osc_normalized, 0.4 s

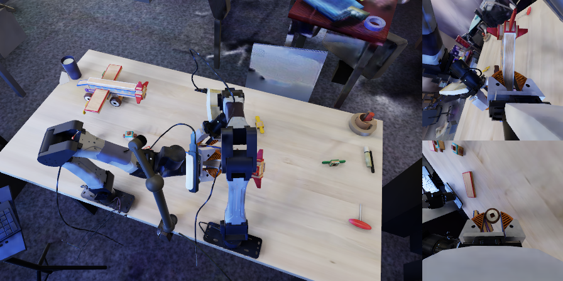R 285 -38 105, -29 48 -83, 62 -57 -54, 51. L 198 -129 166, 57 -75 -35, -70 -21 -68, 31. Camera -246 -248 1037, 51 17 -85, 32 -95 0

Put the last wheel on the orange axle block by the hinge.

[0.028, 0.032, 0.002, 0.030, -0.024, 0.004, 0.79, -0.024, -0.052, 0.077, -0.070, -0.007, -0.042, 1.00]
